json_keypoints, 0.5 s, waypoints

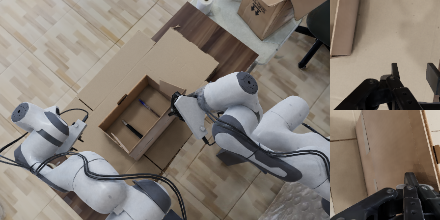R 318 -64 379, 40 42 -81, 92 -21 34, 0. L 549 259 201, -31 -3 -95, -17 99 2, 39. Camera 180 131 1375, 16 -18 -97, -75 -66 0
{"right": {"points": [269.3, -114.5, 476.6, 308.4, -61.9, 375.6, 326.7, -66.0, 382.5]}, "left": {"points": [585.9, 262.9, 315.5, 544.2, 288.1, 202.0, 554.0, 230.2, 200.8]}}

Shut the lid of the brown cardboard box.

{"right": {"points": [374.0, -105.3, 457.6, 404.1, -44.3, 358.3, 423.0, -47.7, 363.9]}, "left": {"points": [604.0, 308.5, 303.0, 568.2, 335.3, 188.0, 576.2, 278.2, 186.6]}}
